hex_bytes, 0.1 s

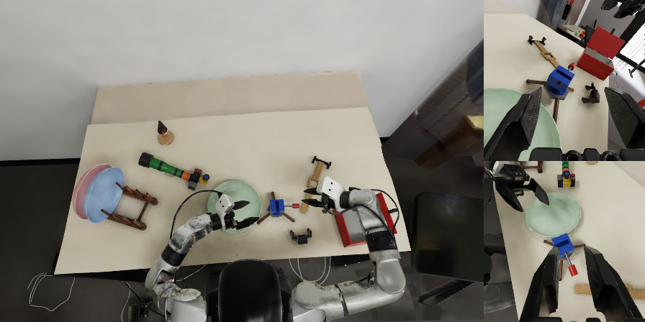R 203 819 271, -76 58 28, 35 1 94, 24. L 41 890 246, 92 21 33, 39 -42 -82, 62. Camera 1023, 1 90 43, 100 -1 0

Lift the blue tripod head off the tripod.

800800800800800800B807F57EA86B7AD6FC8F642A
